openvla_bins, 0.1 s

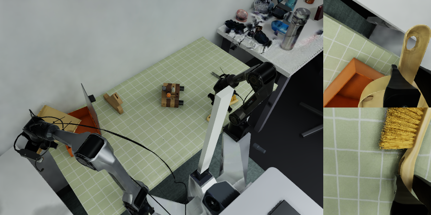R 305 11 1413, 12 50 86, 68 58 -44, 22. L -511 161 1132, -29 41 86, -91 -40 -11, 28. Camera 1147, 0 -61 -79

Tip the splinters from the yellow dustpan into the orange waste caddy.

128 128 128 128 128 128 27 128 122 125 121 125 138 42
